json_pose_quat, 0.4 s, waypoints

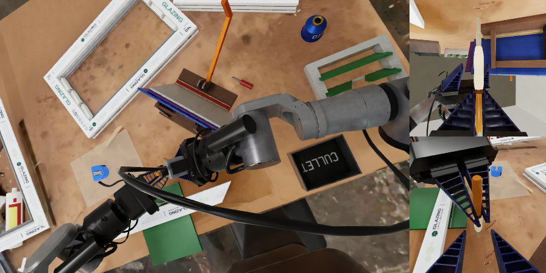R 299 129 129, 3 85 -53, 100 -3 0, 42. L 302 142 162, 31 -86 -41, 94 34 0, 11. Camera 258 -78 692, 16 17 -97, -39 -89 -22
{"right": {"position": [0.299, 0.129, 0.129], "rotation": [0.338, -0.628, -0.607, -0.350], "gripper": 0.042}, "left": {"position": [0.302, 0.142, 0.162], "rotation": [0.444, 0.483, 0.688, -0.312], "gripper": 0.011}}

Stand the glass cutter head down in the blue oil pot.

{"right": {"position": [0.299, 0.152, 0.127], "rotation": [0.338, -0.629, -0.607, -0.349]}, "left": {"gripper": 0.000}}
